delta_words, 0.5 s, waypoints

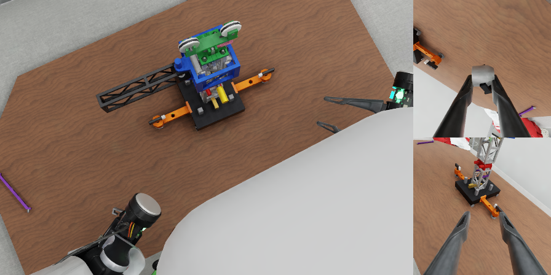R 173 677 154, -91 23 33, 27 -27 92, 32. L -108 726 4, 6 89 44, -58 40 -72, 21. Camera 817, 0 99 17, 100 0 0

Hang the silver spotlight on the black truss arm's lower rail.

R left 24 down 11 near 16 tipaway 4 ccw 5 open 1 L right 12 down 1 away 10 tipaway 5 cw 10 tipright 1 close 21
